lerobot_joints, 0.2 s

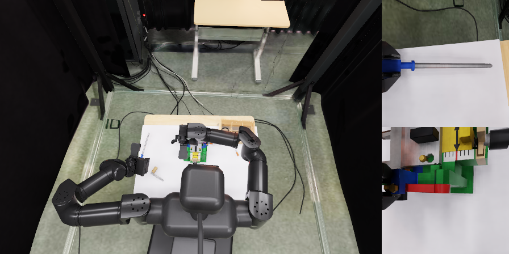R joints -78 -11 92 -87 27 -9 82, 444 77 128, 26 0 -97, 3 100 0, 9. L joints -78 97 -113 -131 95 27 33, 337 358 45, 52 -3 -85, -15 -99 -5, 18. Camera -88 36 1337, 46 1 -89, 3 -100 1
{"right_j1.pos": -77.5, "right_j2.pos": -10.8, "right_j3.pos": 91.9, "right_j4.pos": -87.3, "right_j5.pos": 26.6, "right_j6.pos": -9.3, "right_j7.pos": 81.6, "right_grip.pos": 9, "left_j1.pos": -78.2, "left_j2.pos": 96.7, "left_j3.pos": -112.9, "left_j4.pos": -131.1, "left_j5.pos": 95.3, "left_j6.pos": 27.2, "left_j7.pos": 33.2, "left_grip.pos": 17}

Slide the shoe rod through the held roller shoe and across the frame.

{"right_j1.pos": -77.5, "right_j2.pos": -10.8, "right_j3.pos": 91.9, "right_j4.pos": -87.3, "right_j5.pos": 26.6, "right_j6.pos": -9.3, "right_j7.pos": 81.6, "right_grip.pos": 0, "left_j1.pos": -78.0, "left_j2.pos": 98.6, "left_j3.pos": -112.8, "left_j4.pos": -135.4, "left_j5.pos": 87.1, "left_j6.pos": 27.5, "left_j7.pos": 33.5, "left_grip.pos": 0}
